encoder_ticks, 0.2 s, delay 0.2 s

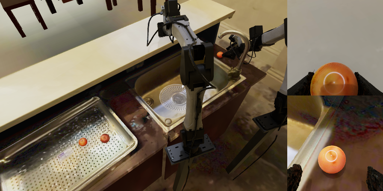R joints -17 120 70 -2 -42 -38, 491 -263 48, 64 50 -59, 60 -80 -3, 76. L joints -9 107 102 -32 0 0, 534 141 273, 79 -13 -60, -17 -99 0, 45. Camera -278 487 814, 62 -15 -77, -31 -95 -6
1854,3410,2841,2030,1572,1611,76,1940,3266,3208,1687,2049,2048,45

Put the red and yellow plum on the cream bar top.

1893,3472,2849,2121,1602,1655,69,1939,3273,3189,1718,2047,2049,59
